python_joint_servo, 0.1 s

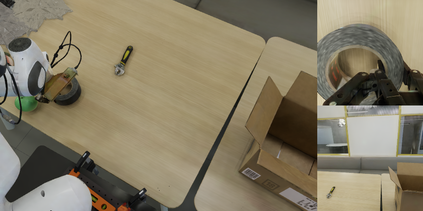R joints 66 44 -13 -119 25 162 -57, 358 427 44, 2 0 -100, -100 0 -2, 30. Camera 86 -244 1089, 39 25 -88, 54 -84 0
arm.servo_j([1.158, 0.762, -0.227, -2.081, 0.445, 2.822, -1.003])
arm.gripper.move(0.030)

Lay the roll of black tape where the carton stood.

arm.servo_j([1.165, 0.635, -0.267, -2.160, 0.425, 2.753, -1.019])
arm.gripper.move(0.000)
